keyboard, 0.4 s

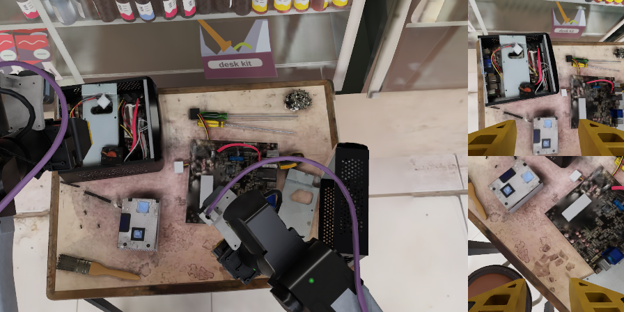R -5 852 159, -43 84 34, 67 4 74, 26. L -244 742 293, 22 78 59, 97 -25 -3, 41. Camera 1053, 0 95 33, 100 0 0

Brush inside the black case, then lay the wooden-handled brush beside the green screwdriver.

R> a46 f16 s7 i1 q8 j1 x1 L> d7 r4 w10 i1 l3 x1
